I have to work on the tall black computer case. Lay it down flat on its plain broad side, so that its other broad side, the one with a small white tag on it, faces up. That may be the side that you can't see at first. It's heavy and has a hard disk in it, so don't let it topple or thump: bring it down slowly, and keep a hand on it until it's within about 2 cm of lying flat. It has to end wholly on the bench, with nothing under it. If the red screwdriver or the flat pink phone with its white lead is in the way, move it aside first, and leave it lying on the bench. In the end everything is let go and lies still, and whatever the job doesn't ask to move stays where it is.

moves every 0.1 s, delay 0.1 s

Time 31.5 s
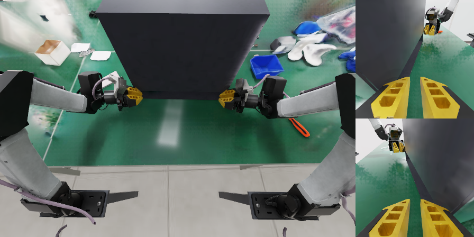C564 R543625336406521527528499596015 L461624338596519519520500402016

R501508499497502499500 L497513508497494504500
R501509499496502499500 L497513508497494504500
R501509499496502499500 L496513508497494504500
R502508500497502499500 L496513508497494504500
R502508500497502499500 L496513508497494504500
R501508500497502499500 L496513508497494503500
R501509499497502499500 L496513508497494503500
R501509499497502499500 L497513508497494503500
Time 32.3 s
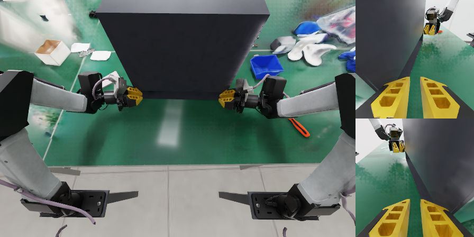C564 R543625336406521527528499596015 L461624338596519519520500402016

R501509499496502499500 L497512508497494504500
R501508499496502499500 L496513508496494504500
R506507506499505497500 L495511511499492505500
R510505513501508496500 L494508514502490506500
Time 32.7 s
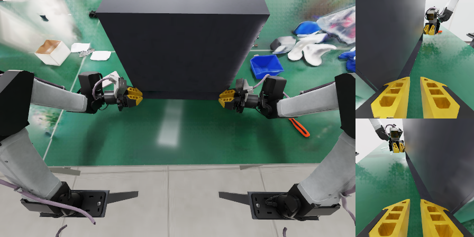C564 R543625336406521527528499596015 L461624338596519519520500402016

R510504517502509495500 L493508519503489506500
R510503521503510495500 L492507523503487507500
R511503525502510495500 L493507526503488506500
R510503528501509496500 L493506528502489506500
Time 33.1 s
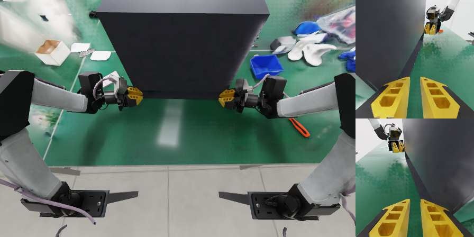C564 R543625336406521528529498596015 L461624338596520521521501402016

R510503530501509496500 L494506530501490505500
R510503530500509496500 L493505531501490505500
R510504528500509496500 L493506531501490505500
R510505527499508496500 L492506532501490505500
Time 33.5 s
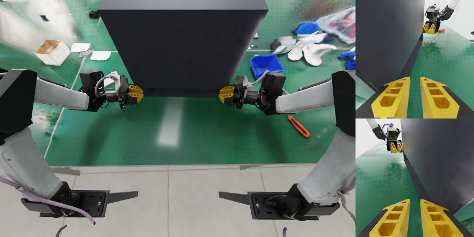C564 R543624341407521530529496596015 L462624341596520521521502402015

R509505526499508496500 L492506532501489505500
R509506526499508496500 L492506532501489505500
R509507526499508496500 L492506533501489505500
R500500500500500500500 L500500500500500500500
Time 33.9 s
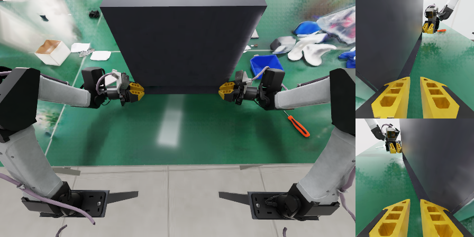C564 R544624345407521530530495595015 L462624344596520521521502402015

R500500500 L500500500
R500501498
R501501498
R506501504497505498500 L496500505499495502500
R510501510495508497500 L493499510498491505500
R511499513497509496500 L492498514499490505500
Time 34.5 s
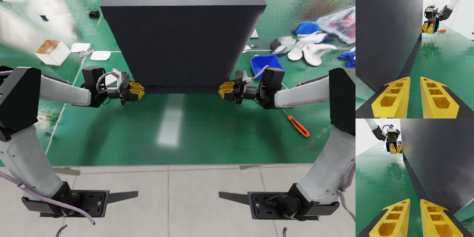C564 R544624346406520529529496596015 L462624345596520520520502402015

R512498517499511495500 L491497518502489505500
R512499521500511495500 L491497522503490505500
R512499524499511495500 L491497525502489505500
R512499527499511495500 L491497529503489505500
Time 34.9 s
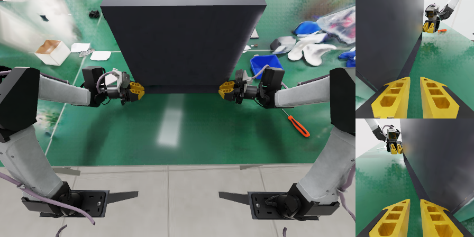C564 R544624346406520529529497596015 L462624345596521521521501402015

R512499529500510495500 L490497532503490505500
R511500527501509496500 L490497534503490504500
R510501525501508496500 L490497534504491504500
R509503523500507497500 L489498533504491504500
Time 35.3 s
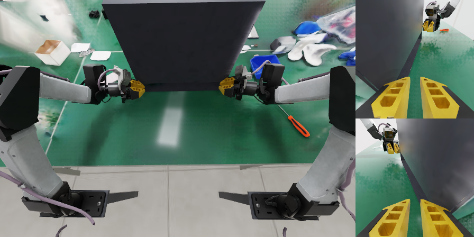C564 R544623351407522531531497595015 L463624348595522522522500403015

R509504522499507497500 L489498533503490504500
R508505521499507497500 L489499534504490504500
R508505520498507497500 L489499534503490504500
R508505520498507497500 L488499534503490504500
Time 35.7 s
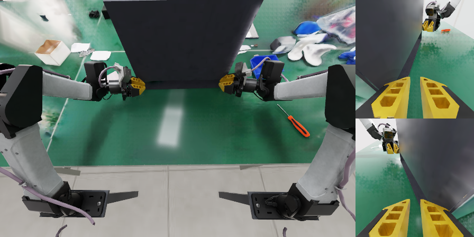C564 R545622355408521532532496595015 L463624352595522522522500403015

R507506521498507497500 L488499534503490504500
R507507520498507497500 L488500534503490504500
R507507520498507497500 L488500534503490504500
R507508519497506497500 L488500534503490504500
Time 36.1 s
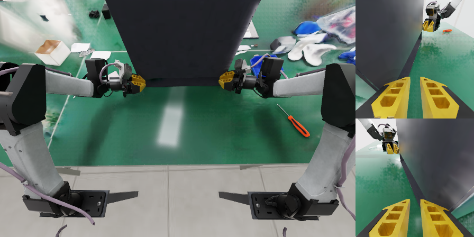C564 R545622359408521532532495595015 L463623355595522522522500403015

R500500500500500500500 L500500500500500500500
R500500500500500500500 L500500500
R500502497 L499501498
R500502497 L498501499
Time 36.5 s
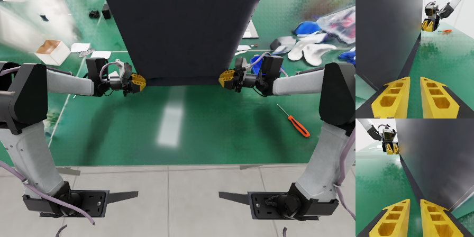C564 R545621360407521532531496595015 L463623356595522521522500402015

R500507498496500500500 L497502502500496502500
R500513498493501500500 L495504506500494503500
R499512499494500500500 L492503510501492504500
R498511499496500499500 L490502515503490505500
R498511501496501499500 L489502519503490505500
R498511502497502499500 L488502522503489505500
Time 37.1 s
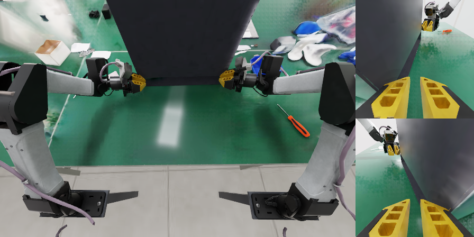C564 R545621360407521530530498595015 L463623356595522521522500402015

R497512502497501499500 L487502526503489505500
R496512503497501498500 L486502529503489505500
R495512504497501498500 L485502533503489505500
R495512504497502498500 L485502536503488505500
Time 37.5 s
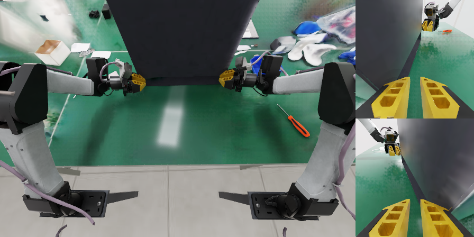C564 R545621360406520529529498596015 L463623357595521521522500402015

R495512504497502497500 L484502537503488505500
R500500500500500500500 L500500500500500500500
L500500500500500500500
L501501494
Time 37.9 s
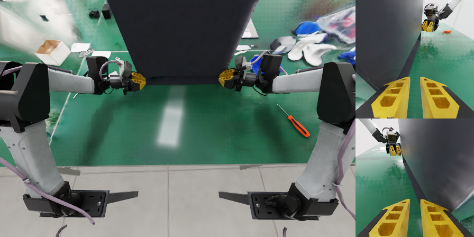C564 R545621360406520528529498596015 L463623358596521520521499402015

L499501494
L499501495
L499501495
L499501495
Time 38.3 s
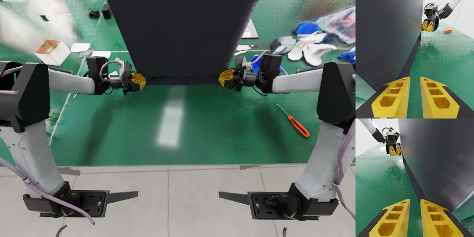C564 R545621360406520528529498596015 L463623358596521521521500402015

R512496493497502499485 L490492488498498501485
R524491487495504498485 L481484482497496502485
R534480486496503499500 L471470483
R542467489 L461458491504500499500
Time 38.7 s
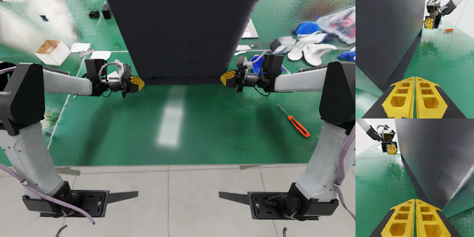C564 R549621360408524531532503595000 L460624355594526523526493404000

R534456495504499503500 L464449500507501496500
R523445501508497506500 L473439508511503494500
R509434504508496509500 L488425514512504491500
R501428505505496511500 L496417516512504489500
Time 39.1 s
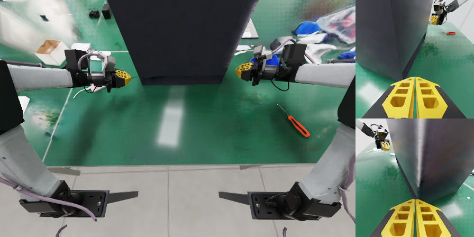C564 R561610364410524536537501593000 L448613357592527528531492405000

R499426506502497512500 L499415516509503487500
R499427507499498513500 L499417515504502486500
R499429506497498514500 L497420513499502486500
R499431506494498514500 L497422512496502487500
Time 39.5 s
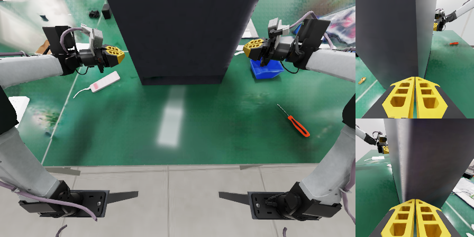C564 R562591371409514539538493592000 L448593365593516532532504405000

R499433506492497513500 L496422512496502488500
R499436507491497513500 L496423513497502488500
R498463501490497510500 L497450506496503491500
R497495497487496507500 L497480501492504494500
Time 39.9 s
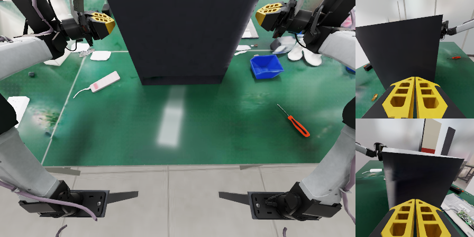C564 R562562377409501541541489590000 L447565373593502535535506407000

R497517496486496505500 L498505498490504497500
R498518497489496503500 L498507498494504498500
R498518497491496502500 L498506498496504499500
R498518497492496502500 L498506498497504499500
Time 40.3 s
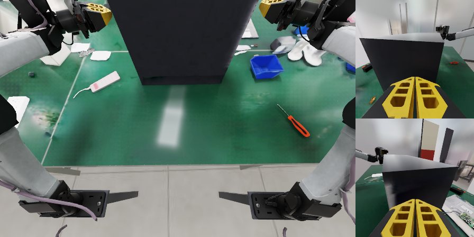C564 R562559377409499541541495591000 L447562373594501535535500406000

R498516497493497502500 L498505498498503500500
R499513497495498501500 L498502498
R499511498496499500500 L500499498
R500507499
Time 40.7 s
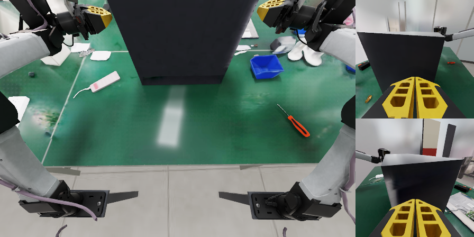C564 R562561377408500539539501592000 L446563373594501533533496406000

R500504499
R500503500
hold
hold
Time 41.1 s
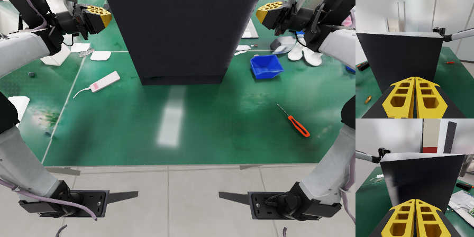C564 R562563377408501538538503592000 L446563373595501532532496405000

hold
hold
hold
R493498500501498500500 L506498502501501500500
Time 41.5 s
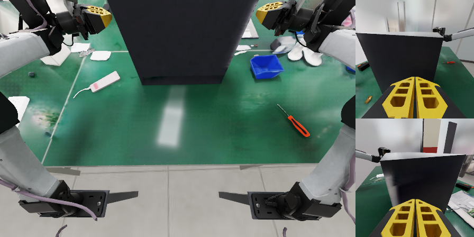C564 R562563376408501538538502592000 L446563373595501532532497405000

R486498499501497500500 L510498502501503500500
R483497499501496500500 L512499503501503500500
R480496499501496500500 L514502502500504500500
R485495500502497500500 L513503500500504499500
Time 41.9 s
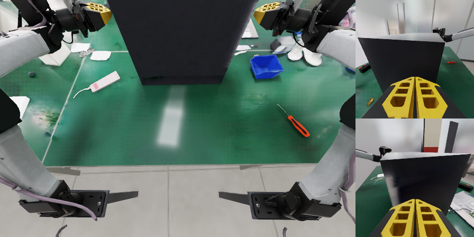C564 R559564376407501537537503593000 L447562374595501532532499405000

R488494499502497500500 L513503498500504499500
R490493499502497500500 L512502497499503499500
R488492498502497500500 L513503496497504500500
R487492497503496500500 L514504495497504500500
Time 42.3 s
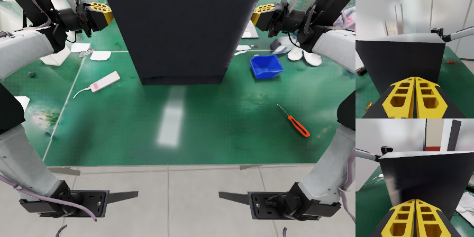C564 R557564376406501535535503594000 L449562374595500530530501405000

R486491497503496500500 L514502495498504500500
R490492498503497500500 L511502496
R491491498503497500500 L508502497
R491491498503497500500 L508502497
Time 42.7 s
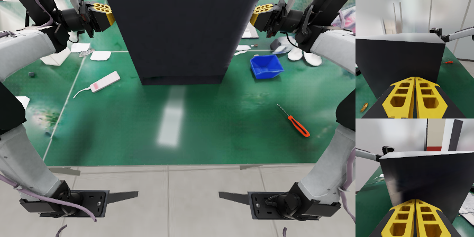C564 R555564375406501534534503594000 L451562373596501528528499404000

R491492498503497500500 L508502497
R491492498503497500500 L508502497
R491492498502497500500 L508501497
R491492498502497500500 L508502498
R491492498502498500500 L507502498
R492492498 L507502498
R492492498 L507501498
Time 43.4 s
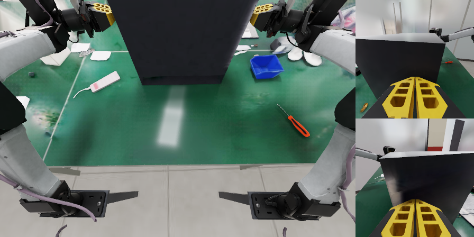C564 R555564376405501532532503595000 L451562373596501528528499404000

R492492498 L507501498
R492492498 L507501498
R492492498 L507501498
R493492498 L507501498
R492492498 L507501498
R492492498 L507501498
R492492498 L507501498
R493492498 L507501498
R479491491502494500500 L519501491500506500500
R466490483503488500500 L531500483500511500500
R467490483503489500500 L531500483500511500500
R459488473503484500500 L538498473501515500500
R450486463503479500500 L546496463501520500500
R452486454503479500500 L545496454501521500500
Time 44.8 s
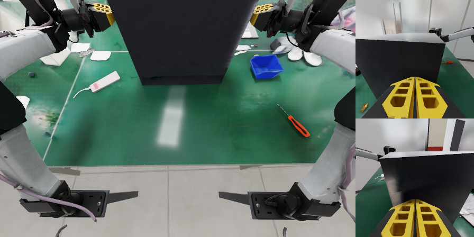C564 R555564376405501532532503595000 L451562373596501528528499404000

R454486444503479500500 L543496444501521500500
R454486444503479501500 L543496445499521500500
R454486446503477501500 L543496447498523500500
R457488440501477501500 L540497440497522500500
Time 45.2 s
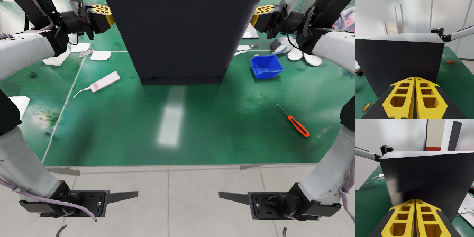C564 R555564374406501535535501594000 L451562371595500530530502405000

R457488440500477501500 L540498441497522500500
R456488443500476501500 L540498444497523500500
R460490439499477501500 L537499440497523500500
R460490440499477500500 L537499442497523501500
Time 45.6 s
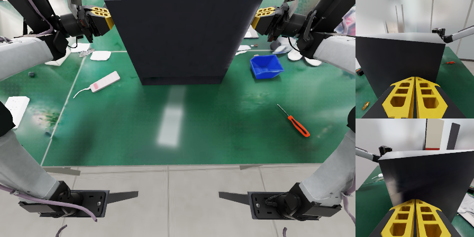C564 R555564371407500537537500593000 L451562368595499532532502405000

R464492433499478500500 L534501435496521501500
R467494429500480500500 L531502431498519501500
R467494434501479501500 L531502436499520500500
R469496435502480501500 L526503440499518500500
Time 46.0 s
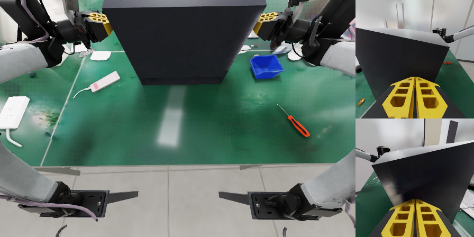C564 R556564363408501539539502592000 L452562360595500532532499405000

R472498434501482501500 L522505440498516500500
R471500429499481501500 L515507443497512500500
R471501431499480501500 L508507452498508500500
R470500439499479501500 L500508458498505500500
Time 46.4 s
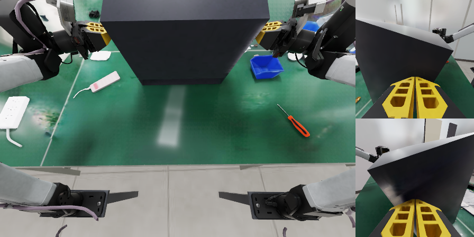C564 R556565354408501540540500592000 L452564351595500532532500405000

R470499444499479501500 L492508462498503500500
R470497451500479501500 L492519463499502501500
R470497454499480501500 L491529465499499501500
R471497457499480500500 L492526472
